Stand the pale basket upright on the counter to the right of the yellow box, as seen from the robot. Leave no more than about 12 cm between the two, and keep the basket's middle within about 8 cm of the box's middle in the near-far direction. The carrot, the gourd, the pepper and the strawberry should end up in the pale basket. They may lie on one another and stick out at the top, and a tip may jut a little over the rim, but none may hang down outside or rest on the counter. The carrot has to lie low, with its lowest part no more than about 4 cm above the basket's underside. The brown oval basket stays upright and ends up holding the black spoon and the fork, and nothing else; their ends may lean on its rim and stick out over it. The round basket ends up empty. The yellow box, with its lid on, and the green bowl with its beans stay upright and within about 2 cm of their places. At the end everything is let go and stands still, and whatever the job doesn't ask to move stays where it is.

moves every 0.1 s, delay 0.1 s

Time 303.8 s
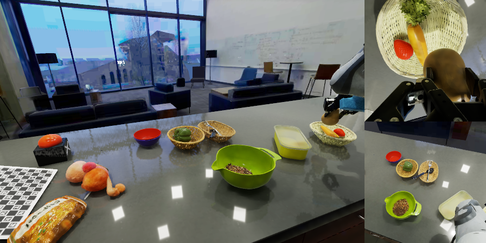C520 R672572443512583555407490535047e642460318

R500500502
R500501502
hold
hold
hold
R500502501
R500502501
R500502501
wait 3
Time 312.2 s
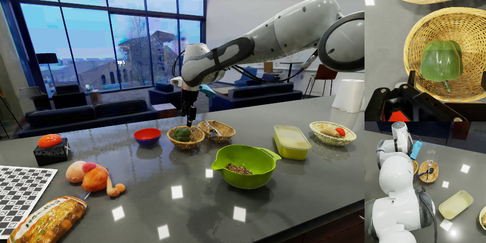C520 R503576450486597518526521406087e592497351

R493508499499496500500
R493508497499496500500
R493508497499497501500
R493505497
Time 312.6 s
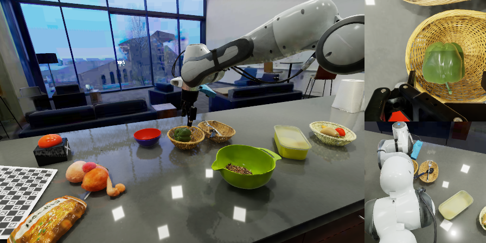C520 R503577451486597518528521406087e592498352

R494502497
R496500498
R498499499
hold
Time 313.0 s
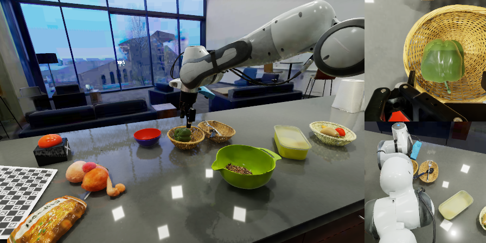C520 R502578450486598517530520407087e591500352

hold
hold
hold
hold
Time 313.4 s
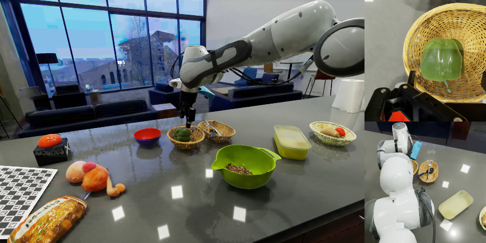C520 R502578450485597516529520407087e591500352

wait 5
R498510499
R496521498
R494530500
R492536501
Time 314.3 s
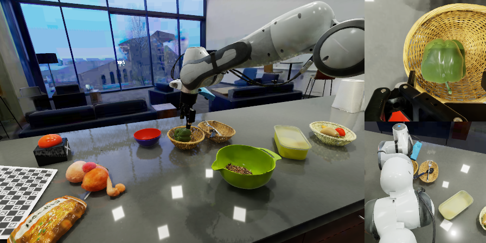C520 R501580450485597517529521407087e591500353

R491538503
R491537504
R491528505
R491519505
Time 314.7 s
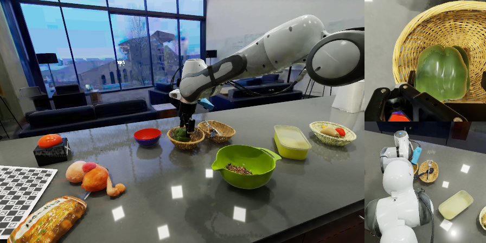C520 R501590450485598516529520407087e590504354

R492509505
R493503504
R493500503
R494499502
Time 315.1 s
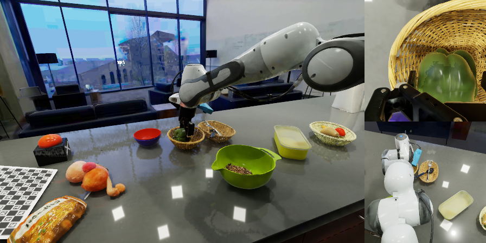C520 R500595451485598516529520407087e589508355

R494500502
R495501501
R496501501500500500460
R497501500500500499460
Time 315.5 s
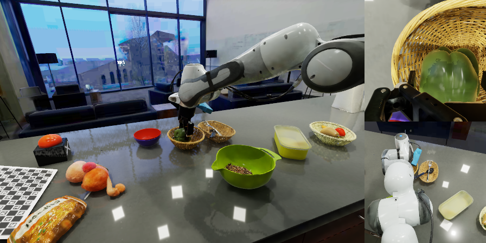C520 R499595452484597517529521407086e588508355

R499500500500500499460
R501500499499500499460
R503501499499500499460
R503502499499500499460
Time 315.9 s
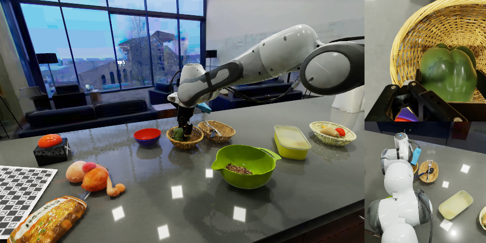C520 R498594452484597517530521407072e588509355

R505491496499500499460
R507481493499500499460
R513460490
R518441486
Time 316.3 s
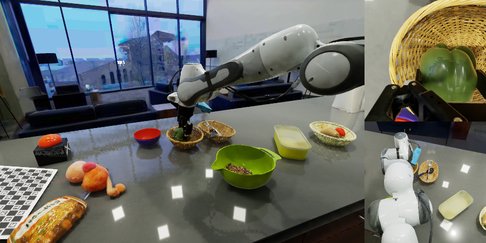C520 R498593452485597516530520407072e588508355

R525429484
R531426482
R528447484
R522470486
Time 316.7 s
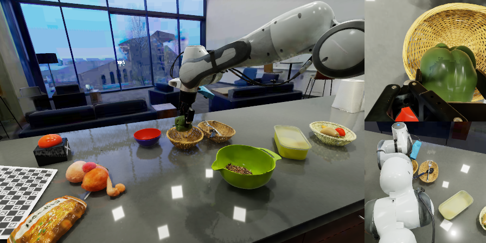C520 R501575450484597517529521407071e591500352

R516489488
R511499490
R509500493
R507498495
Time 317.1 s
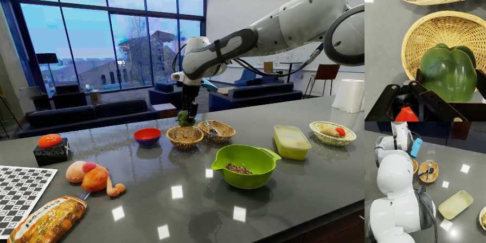C520 R505571448485598516529520406071e594494350

R505498496
R503500497
R501502498
R499503499
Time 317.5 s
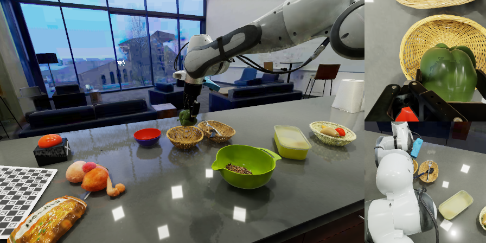C520 R506570447485598516530520407071e595491349

R498502500
R497501501
R497500501
R497500501
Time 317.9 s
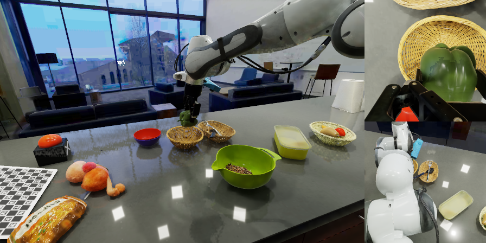C520 R507570447485598516530520407071e596491348

R498500501
R498500502
R498500502
R498500502
R498500502
R503500505500502500490e500501501
R515501513499507500490e505500504
R536502525498515500490e511498508
R560502537497525501490e520495511
R584503546495534501490e528492513
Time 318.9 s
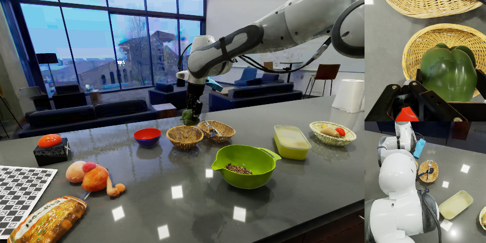C520 R509570449485597516526520406071e597491349

R606504549494542501490e536488514
R625503547492549501490e542484512
R640501540491554501490e547480508
R601499519493540501490e535482501
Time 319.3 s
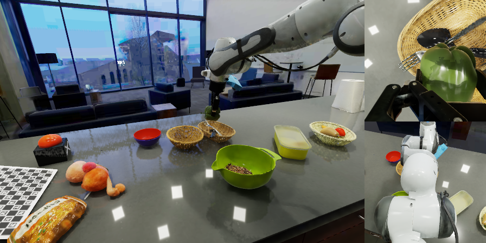C520 R543571470490598517483515403071e607490356

R608499512493543501490e537480498
R619500505492549501490e540479495
R644501501491558502490e547477493
R612500495492544501490e536481492
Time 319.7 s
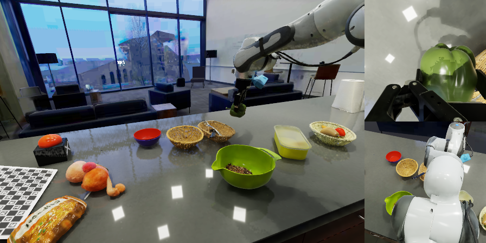C520 R580572480495599515440509420071e620487359

R618500488492546501490e538481490
R620500479492551501490e538480486
R633500471492557501490e541479483
R599499472493542501490e530482484
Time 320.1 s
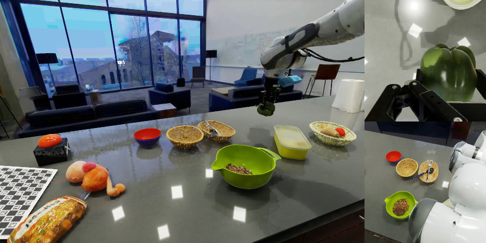C520 R619573481498599511410503458071e633483358

R598499466493542501490e529482482
R593499460493544501490e527483480
R596500455493547501490e527483478
R594500452494545501490e526483478
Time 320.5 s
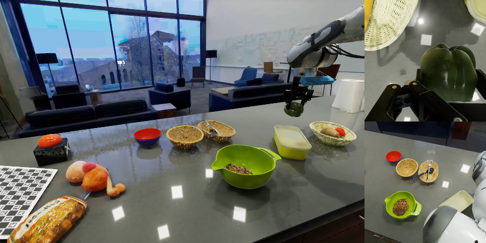C520 R653573475499600506400499500071e644480355

R581499453494540501490e522485478
R559498458495532500490e515486481
R534497467495523500490e507489485
R512497477496514500490e501491489
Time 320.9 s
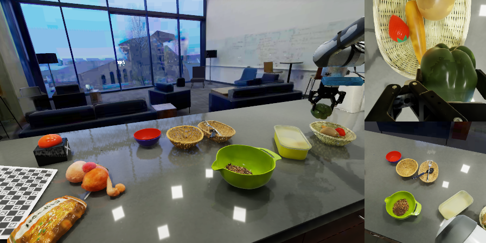C520 R678574466500600503406499534071e652478351

R500497483497509500490
R496497487497506499490
R496497488497505499490
R496497489497504499490
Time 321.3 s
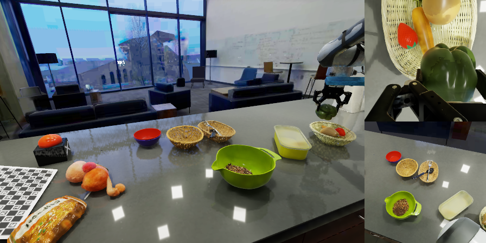C520 R682574463499600502409498542071e653477350

R497497489497504499490
R498497490498503499490
R500497493
R502499495
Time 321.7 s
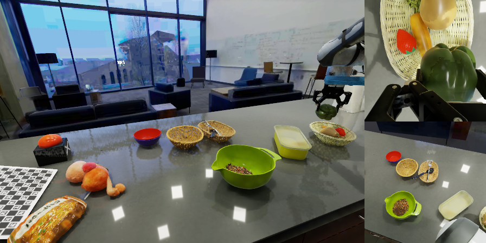C520 R680573461499600501411499545071e652476349

R503500497
R503501499
R503501500
R502501501
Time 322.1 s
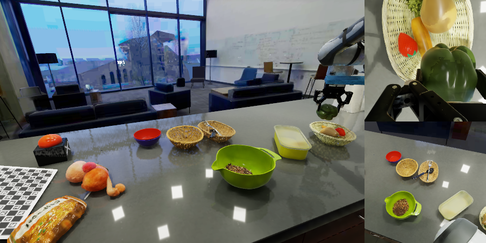C520 R680573460499600500411499546071e652475348

R502500502
R502500502
R501500502
R501500502
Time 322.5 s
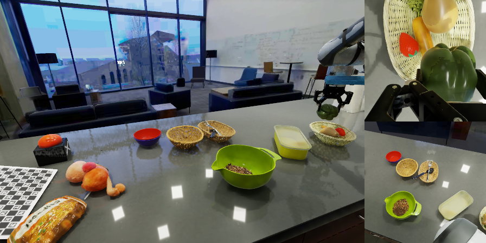C520 R681573460500600500411500545071e652475348

R501500502
R501500502
R501500502
R501500502
R500500502
R500513502
R500525502
R499537502
R499545502
R498540502
